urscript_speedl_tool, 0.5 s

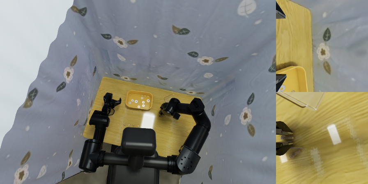R 233 1402 311, -14 99 8, -55 -1 -84, 16. L -182 1259 409, 22 58 79, 97 -1 -26, 107. Camera 1420, 1 94 34, 100 -2 0

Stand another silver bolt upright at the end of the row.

speedl(in_tool([0.022, 0.000, -0.003, 0.00, 0.00, 0.00]), a=5) # right
rq_move(218) # right
speedl(in_tool([0.000, 0.000, 0.000, 0.00, 0.00, 0.00]), a=5) # left
rq_move(0) # left
